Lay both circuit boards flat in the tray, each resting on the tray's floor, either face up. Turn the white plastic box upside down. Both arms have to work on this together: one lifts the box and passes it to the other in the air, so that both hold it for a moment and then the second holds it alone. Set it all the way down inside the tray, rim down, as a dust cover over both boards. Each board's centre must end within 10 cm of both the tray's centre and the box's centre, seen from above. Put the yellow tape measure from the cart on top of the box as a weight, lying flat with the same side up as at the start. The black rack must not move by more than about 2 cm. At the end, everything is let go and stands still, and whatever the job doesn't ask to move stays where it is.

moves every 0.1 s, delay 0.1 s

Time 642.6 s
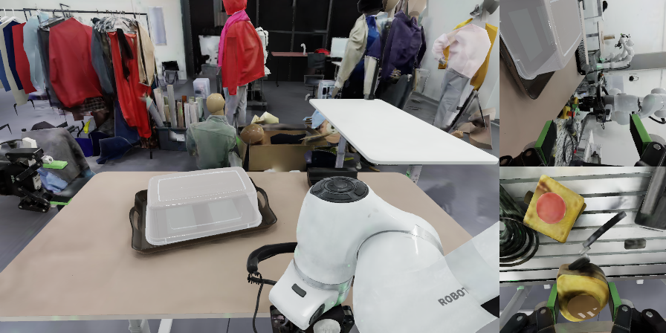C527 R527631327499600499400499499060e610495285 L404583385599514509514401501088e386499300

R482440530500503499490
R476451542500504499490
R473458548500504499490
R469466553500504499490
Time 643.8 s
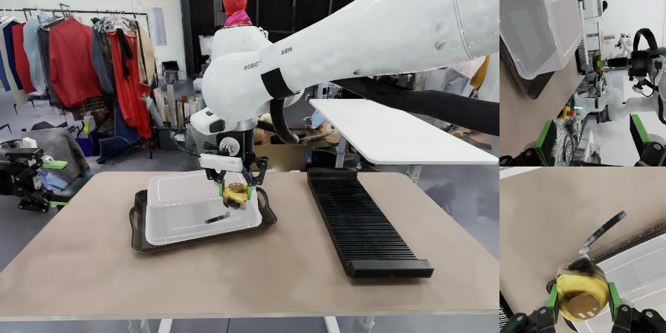C527 R491592390500600500402500518060e577503306 L404583385599514509514401501088e386499300

R463498561500505500490
R466501556500504500490
R470506550499503500490
R480515529
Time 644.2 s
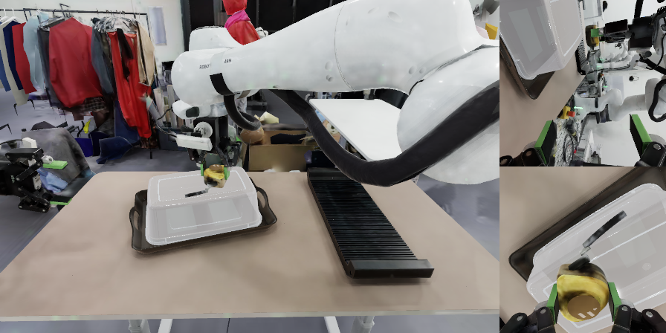C527 R477593414500600500403500524060e559519323 L404583385599514509514401501088e386499300

R489520515
R497513502
R498505501
R501501501501500500529
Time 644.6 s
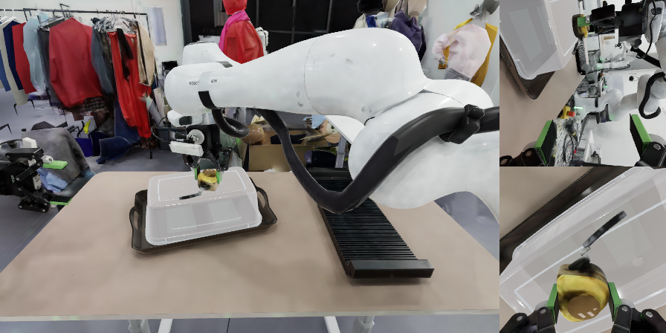C527 R473601420501600499403501525060e553530330 L404583385599514509514401501088e386499300

R501500501501500500529
R501499501500500500529
R501499501500500500521
R501485501500500500512
